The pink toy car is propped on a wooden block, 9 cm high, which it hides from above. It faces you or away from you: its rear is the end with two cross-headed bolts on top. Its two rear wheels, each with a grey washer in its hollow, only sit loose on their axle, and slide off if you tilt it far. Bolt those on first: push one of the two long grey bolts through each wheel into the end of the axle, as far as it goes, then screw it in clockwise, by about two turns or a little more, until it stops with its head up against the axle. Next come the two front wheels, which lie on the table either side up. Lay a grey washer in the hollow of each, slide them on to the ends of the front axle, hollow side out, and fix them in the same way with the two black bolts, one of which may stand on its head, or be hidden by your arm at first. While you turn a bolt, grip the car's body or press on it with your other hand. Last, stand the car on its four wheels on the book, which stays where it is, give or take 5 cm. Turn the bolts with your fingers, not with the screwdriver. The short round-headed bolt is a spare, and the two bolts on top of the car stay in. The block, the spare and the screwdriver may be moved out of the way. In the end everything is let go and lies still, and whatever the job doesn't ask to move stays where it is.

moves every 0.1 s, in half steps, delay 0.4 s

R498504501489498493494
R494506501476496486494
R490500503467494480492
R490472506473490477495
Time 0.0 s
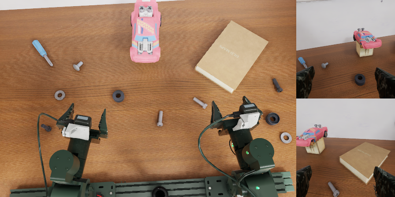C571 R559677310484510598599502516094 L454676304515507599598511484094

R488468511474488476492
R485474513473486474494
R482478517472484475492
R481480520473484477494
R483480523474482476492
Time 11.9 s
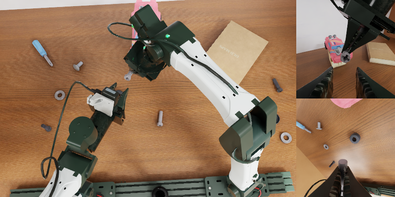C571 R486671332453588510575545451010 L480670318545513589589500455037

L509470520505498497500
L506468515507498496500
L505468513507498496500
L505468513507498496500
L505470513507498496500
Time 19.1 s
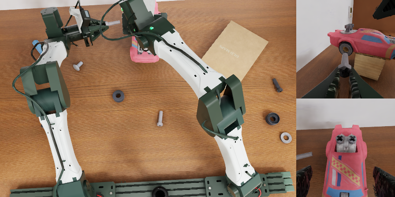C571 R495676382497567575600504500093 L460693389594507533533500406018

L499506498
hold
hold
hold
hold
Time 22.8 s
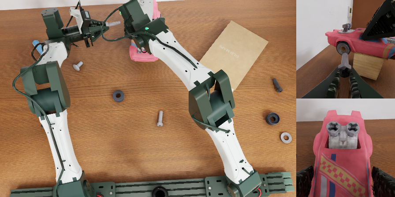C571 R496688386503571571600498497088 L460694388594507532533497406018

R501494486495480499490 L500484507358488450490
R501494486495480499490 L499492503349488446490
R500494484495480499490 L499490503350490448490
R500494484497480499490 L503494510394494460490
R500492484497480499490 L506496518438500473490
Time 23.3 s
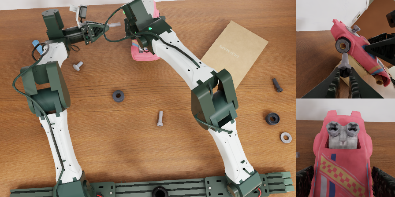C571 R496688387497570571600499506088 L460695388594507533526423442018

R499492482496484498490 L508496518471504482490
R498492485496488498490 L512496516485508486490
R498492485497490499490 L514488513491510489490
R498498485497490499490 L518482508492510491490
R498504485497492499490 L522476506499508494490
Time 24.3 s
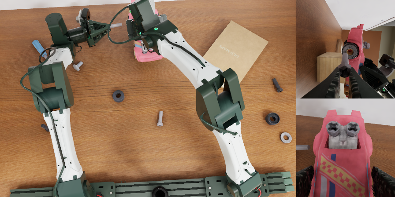C571 R496688386490570570599499515088 L461699391595502532501400502018

R497510488495496499490 L507474505509504499490
R497510488495496499490 L507474505509504499490
R497508490 L509480504
R497508490 L507490500
R497508490 L504496500
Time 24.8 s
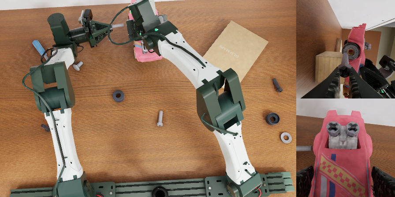C571 R496688386490570571599499516088 L463699391595502530500400505018

R497508490
R497508490
R497508490
R497508490
R497508490
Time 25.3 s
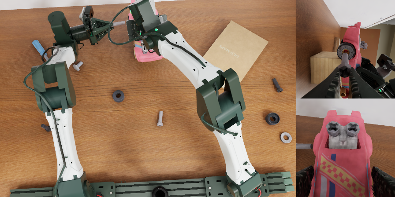C571 R496688386489570571599499516088 L464697391596500529500400503018

R497508490
R497508490
R497508490 L502500503
R497508490 L506500503
R497508490 L512500505
R497508490 L516500504501498502490
R497508490 L512500505
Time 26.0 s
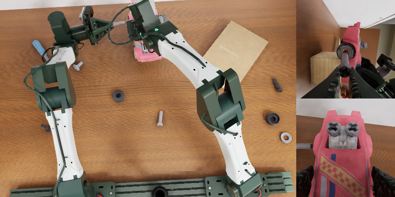C571 R496688386489570571599499516088 L464697391596500529500400502018

R497508490 L507500505
R497508490 L502498503
R497508490 L500496504
R499508491 L500496504
R500508493 L500496504
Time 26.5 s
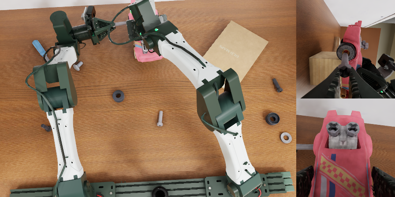C571 R496688386489570570599499516088 L466697391596500527500400502018

R501508495 L499496503
R501508495 L501494502
R501508495 L500494500
R500508493 L502494499
R500508493 L502494499
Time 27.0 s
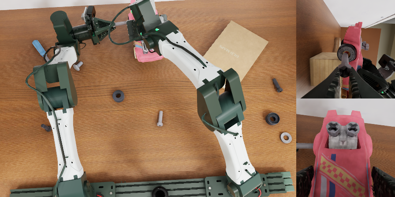C571 R496688386488570570598499517088 L466697392596501529500400502018

R501508495 L502494499
R501508495 L501494497
R501508495 L501494497
R501508495 L499494498
R501508495 L499494498
R501508495 L500494500
R501508495 L500494500
R501508495 L502492499503502501490
R501508495 L502490499
R501508495 L502488499508502502490
R501508495 L503488501510502501490
R501508495 L503492501507502500490
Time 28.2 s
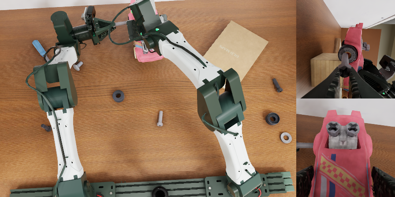C571 R496688386488570570598499518088 L466698392596501529501400502018

R501508495 L503496501
R501508495
R501508495
R502508496
R502508496
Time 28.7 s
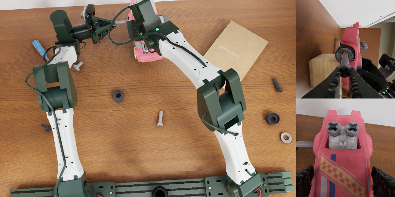C571 R496688386488570570598499518088 L466696392596501529501400498018

R502508496
R502508496
R502508496
R501508495
R501508495
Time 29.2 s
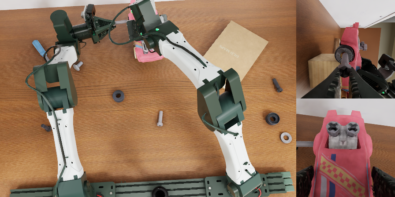C571 R496688386488570570598499518088 L466696392596501529501400498018

R502508496 L500506500
R502508496 L500506500
R502508496 L500508500
R502508496 L500508500
R502508496 L502508499
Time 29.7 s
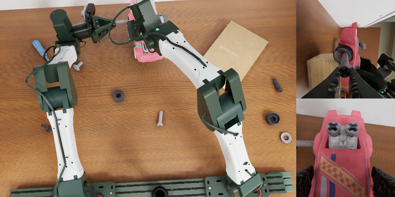C571 R496688386488570570598499518088 L466695392596500528501400498018

R502508496 L502510499496500500490
R501508495 L502512499493500500490
R501508495 L502512499
R502508496 L502506499
R502508496 L500506500
R502508496 L500506500
R502508496 L500506500
R502508496 L500506500
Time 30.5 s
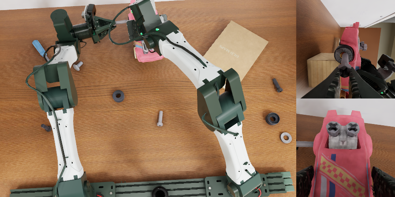C571 R496688386488570570598499518088 L467696392596501528501400500018

R502508496 L500506500
R502508496 L500506500
R502508496 L500504500
R502508496 L500504500
R502508496 L500504500
R502508496
R502508496
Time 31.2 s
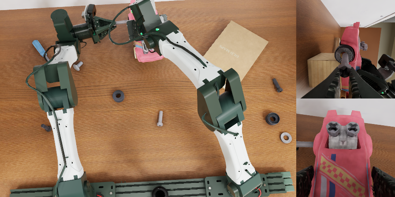C571 R496688386488570570598499518088 L467696392596501528501400500018

R502508496
R502508496
R502508496
R502508496 L500506500496498500490
R502508496 L500508500495498499490
R502508496 L502504499
R502508496 L505504497497500499490
R502508496 L508508498492502498490
R502508496 L510508497493502500490
R502508496 L510508497493502500490
